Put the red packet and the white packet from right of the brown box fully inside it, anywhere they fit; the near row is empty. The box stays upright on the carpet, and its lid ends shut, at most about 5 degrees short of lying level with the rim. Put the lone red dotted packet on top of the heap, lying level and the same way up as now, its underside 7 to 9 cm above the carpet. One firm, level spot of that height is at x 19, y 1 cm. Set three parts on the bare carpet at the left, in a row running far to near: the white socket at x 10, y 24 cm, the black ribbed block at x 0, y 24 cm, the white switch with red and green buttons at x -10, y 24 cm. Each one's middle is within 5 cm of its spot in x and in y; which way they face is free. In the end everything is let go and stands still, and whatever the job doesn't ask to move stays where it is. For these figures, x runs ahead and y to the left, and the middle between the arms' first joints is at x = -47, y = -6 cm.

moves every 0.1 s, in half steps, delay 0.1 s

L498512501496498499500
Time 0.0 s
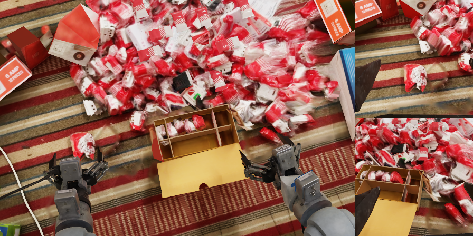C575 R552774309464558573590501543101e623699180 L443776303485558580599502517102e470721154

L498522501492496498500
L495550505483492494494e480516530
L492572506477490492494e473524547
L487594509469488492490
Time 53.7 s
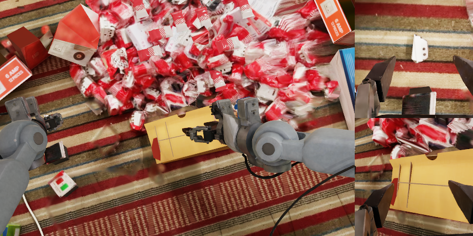C575 R514794321446579530583544534070e635697279 L413804327487591539594499534070e405693219

hold
hold
hold
hold
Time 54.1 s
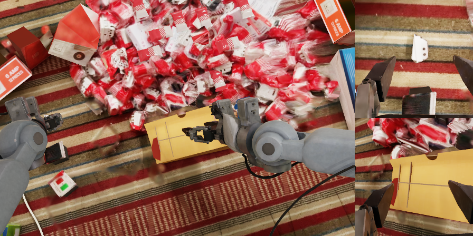C575 R514794321446579530583544534070e635697279 L413804327487591539594499534070e405693219

hold
hold
hold
hold
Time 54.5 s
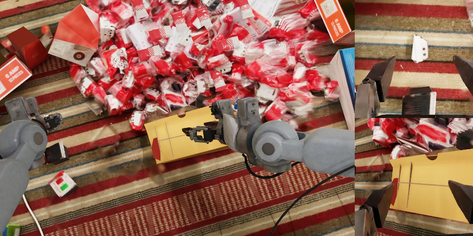C575 R514794321446579530583544534070e635697279 L413804327487591539594499534070e405693219

done
